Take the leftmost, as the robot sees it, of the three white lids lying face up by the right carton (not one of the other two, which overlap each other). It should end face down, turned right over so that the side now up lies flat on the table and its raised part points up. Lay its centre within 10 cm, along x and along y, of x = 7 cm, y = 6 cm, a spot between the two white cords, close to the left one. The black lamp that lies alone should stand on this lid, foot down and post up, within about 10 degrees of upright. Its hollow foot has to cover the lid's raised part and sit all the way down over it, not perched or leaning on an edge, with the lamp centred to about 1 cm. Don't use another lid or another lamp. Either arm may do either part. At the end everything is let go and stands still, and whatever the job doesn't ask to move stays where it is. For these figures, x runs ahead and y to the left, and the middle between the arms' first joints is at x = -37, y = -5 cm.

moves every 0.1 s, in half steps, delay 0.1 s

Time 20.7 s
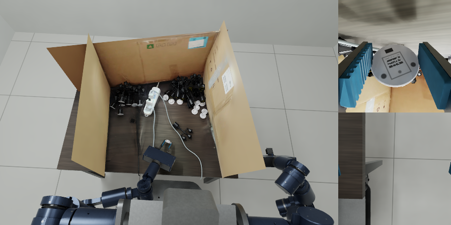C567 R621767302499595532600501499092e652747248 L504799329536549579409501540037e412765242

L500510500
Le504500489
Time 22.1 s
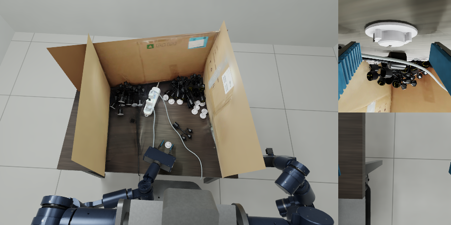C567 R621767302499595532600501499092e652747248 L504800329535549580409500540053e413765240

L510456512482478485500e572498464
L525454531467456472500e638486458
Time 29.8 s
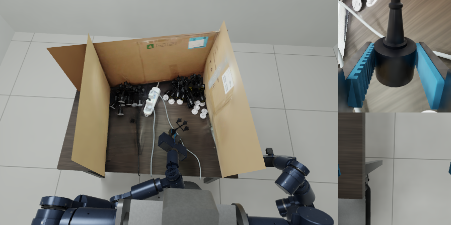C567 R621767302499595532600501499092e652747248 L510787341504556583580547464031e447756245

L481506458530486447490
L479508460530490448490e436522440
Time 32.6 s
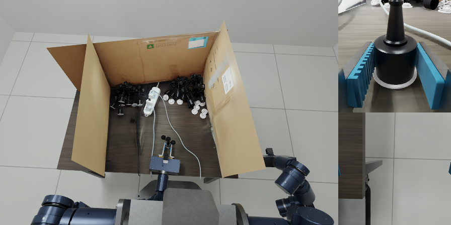C567 R621767302499595532600501499092e652747248 L504800328514519597599498487031e433762229

L500500500500500500524
L500500500500500500524
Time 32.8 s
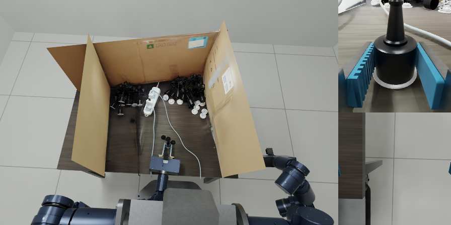C567 R621767302499595532600501499092e652747248 L504800328514519597599498487038e433762229

L500500500500500500510
hold
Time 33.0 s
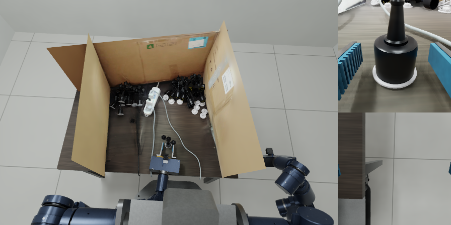C567 R621767302499595532600501499092e652747248 L504800328514519597599498487055e433762229

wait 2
L498498487
L496494477
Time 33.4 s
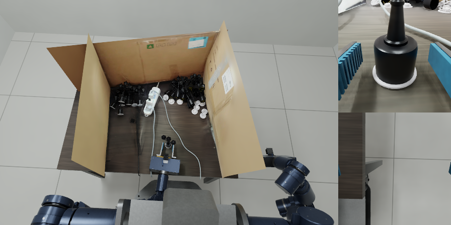C567 R621767302499595532600501499092e652747248 L504800327513519597599498487055e433762228

L493482458496500501500
L490472441491500503500
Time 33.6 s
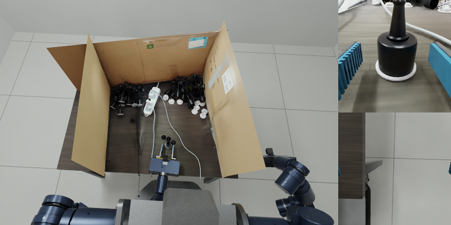C567 R621767302499595532600501499092e652747248 L503798324513519597599498487055e432762225

L492464444487500502500
L496460457485502503500
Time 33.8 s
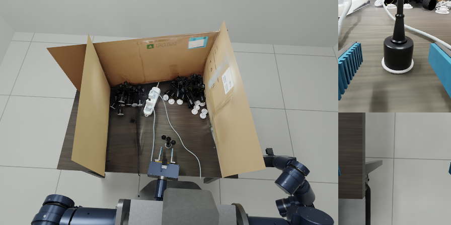C567 R621767302499595532600501499092e652747248 L502794319513523597599500487055e431761217

L495470471487500502500e513474427
L498482479492500501500e518476444
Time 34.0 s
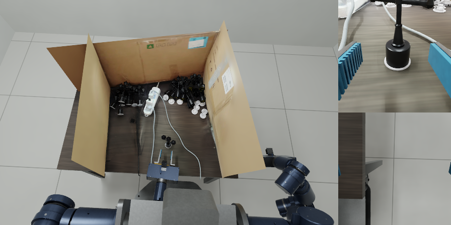C567 R621767302499595532600501499092e652747248 L502790314513528595599500486055e431759210

L500496488
hold
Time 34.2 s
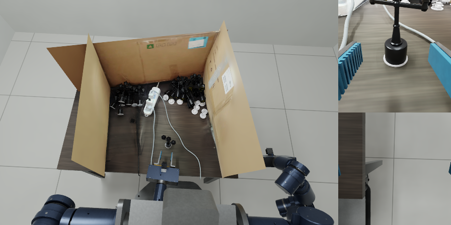C567 R621767302499595532600501499092e652747248 L502789312513530594599500486055e432757205

hold
hold
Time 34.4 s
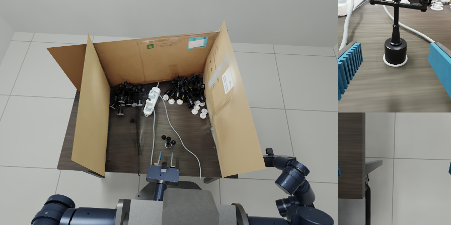C567 R621767302499595532600501499092e652747248 L502789312513530594599500486055e432757204

hold
hold
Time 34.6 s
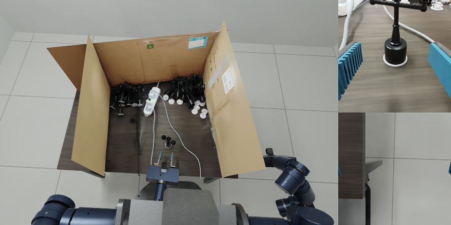C567 R621767302499595532600501499092e652747248 L502789312513530594599500486055e432757204

hold
hold
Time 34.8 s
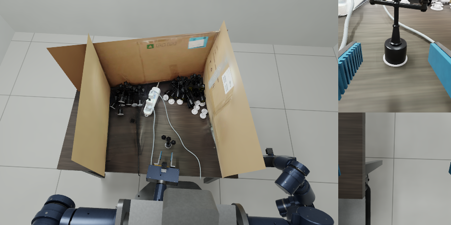C567 R621767302499595532600501499092e652747248 L502789312513530594599500486055e432757204

hold
hold
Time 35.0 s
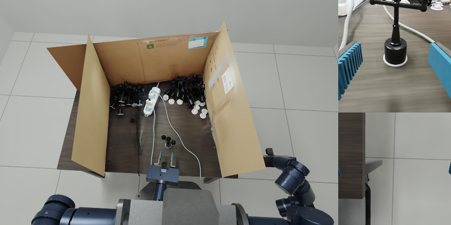C567 R621767302499595532600501499092e652747248 L502789312513530594599500486055e432757204

hold
hold
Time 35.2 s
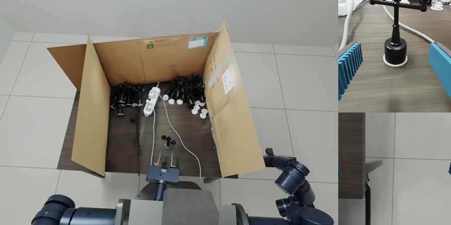C567 R621767302499595532600501499092e652747248 L502789312513530594599500486055e432757204

hold
hold
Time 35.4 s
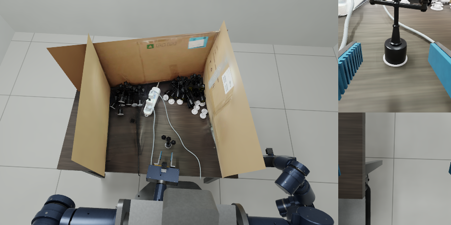C567 R621767302499595532600501499092e652747248 L502789312513530594599500486055e432757204

done
